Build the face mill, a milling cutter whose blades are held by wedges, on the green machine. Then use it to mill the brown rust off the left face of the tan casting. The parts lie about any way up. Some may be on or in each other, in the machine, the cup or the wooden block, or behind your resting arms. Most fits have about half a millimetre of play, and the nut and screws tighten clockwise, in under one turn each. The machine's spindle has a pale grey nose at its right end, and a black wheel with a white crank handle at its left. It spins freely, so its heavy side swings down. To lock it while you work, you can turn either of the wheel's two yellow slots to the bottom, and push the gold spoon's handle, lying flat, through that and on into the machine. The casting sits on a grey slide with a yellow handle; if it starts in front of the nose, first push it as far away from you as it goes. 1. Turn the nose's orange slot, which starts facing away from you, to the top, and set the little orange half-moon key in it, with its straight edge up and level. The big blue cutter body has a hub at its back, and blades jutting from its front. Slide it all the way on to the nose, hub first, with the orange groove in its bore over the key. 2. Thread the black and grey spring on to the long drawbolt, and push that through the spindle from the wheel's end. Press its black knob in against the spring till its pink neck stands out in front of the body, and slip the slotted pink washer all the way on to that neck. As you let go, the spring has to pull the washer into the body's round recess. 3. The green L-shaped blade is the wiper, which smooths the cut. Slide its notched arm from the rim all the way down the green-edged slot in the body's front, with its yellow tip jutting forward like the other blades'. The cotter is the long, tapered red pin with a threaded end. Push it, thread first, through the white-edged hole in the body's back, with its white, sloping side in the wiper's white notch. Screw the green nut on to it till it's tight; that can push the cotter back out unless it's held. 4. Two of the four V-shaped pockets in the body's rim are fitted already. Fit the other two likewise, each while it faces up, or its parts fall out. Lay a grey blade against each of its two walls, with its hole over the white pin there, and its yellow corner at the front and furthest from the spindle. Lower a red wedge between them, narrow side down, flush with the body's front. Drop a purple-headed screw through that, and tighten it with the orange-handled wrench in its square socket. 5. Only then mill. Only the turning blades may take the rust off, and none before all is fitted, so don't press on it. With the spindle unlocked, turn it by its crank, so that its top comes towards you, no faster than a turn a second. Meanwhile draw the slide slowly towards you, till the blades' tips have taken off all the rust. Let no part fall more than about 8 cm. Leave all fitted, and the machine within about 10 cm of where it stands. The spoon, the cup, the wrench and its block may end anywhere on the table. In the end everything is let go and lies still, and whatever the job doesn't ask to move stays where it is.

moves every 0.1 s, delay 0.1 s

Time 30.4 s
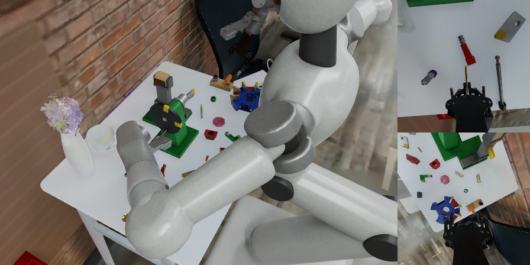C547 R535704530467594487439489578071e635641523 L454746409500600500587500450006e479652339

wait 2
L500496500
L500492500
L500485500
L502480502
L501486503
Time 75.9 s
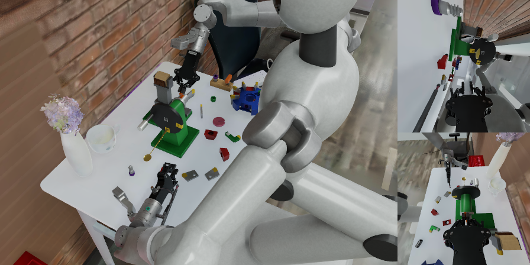C547 R484696479468570436411501546005e584653533 L480723421538503592478403512016e492661326

R498502501500500499495
R499505501e497494501
R499506501500500499495e497494502
R498506504
R498505503
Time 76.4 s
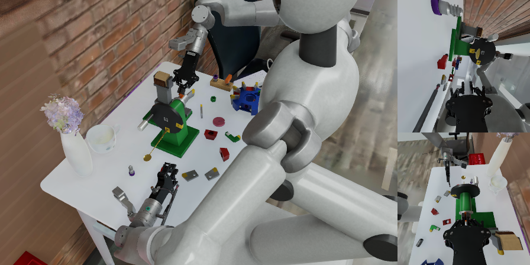C547 R483698480470570436411504546005e583651533 L480723421538502592478403512016e492661326

R498503501
R499502500
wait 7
L502500504500501505500
L503501508500502510500
L505500512499503514500
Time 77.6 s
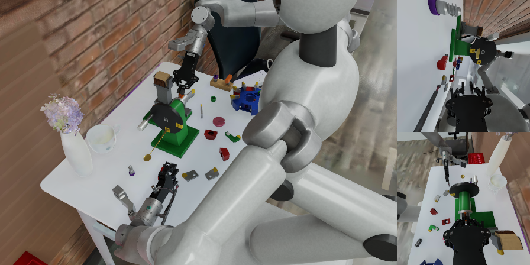C547 R483699480469570436411503546005e583651533 L481724422539505592485402512016e492661326

L506500514499504517500
L507499515500505518500
L507499516500504518500
L507499516500504518500
L507499515500505517500
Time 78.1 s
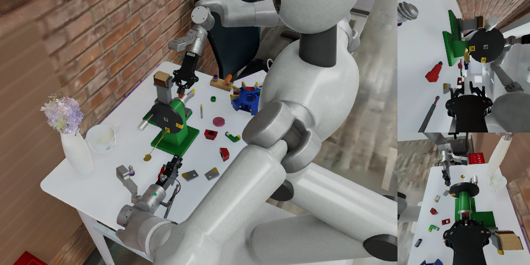C547 R483699480469570436411503546005e583651533 L484725429542519589515402514016e491659325

L506499516500504517500
L506500516500504518500
L507500515500505518500
L507499516500504518500
L507499516500504518500e503502498
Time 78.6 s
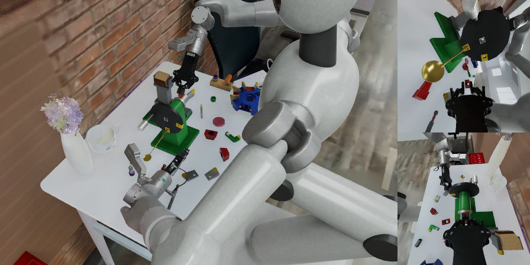C547 R483699480469570436411503546005e583651533 L488726438539535585550414512016e491657324

L507499515500504518500e503503499
L507499516500504517500
L509499516500505517500
L508499517500505518500
L509499517500504517500
